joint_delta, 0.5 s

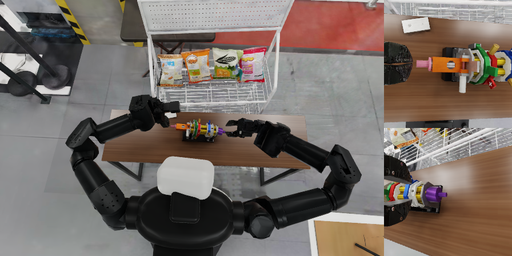R joints 66 -108 -54 -126 137 -27 -28, 428 -179 189, 25 48 -84, -96 4 -26, 28. L joints -72 44 -78 -111 12 67 -66, 451 136 151, 0 -22 -98, -100 -2 1, 0. Camera 4 -26 1327, 35 2 -94, 5 -100 -1

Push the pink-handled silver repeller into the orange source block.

R500500500500500500500501 L432546508460510513435545
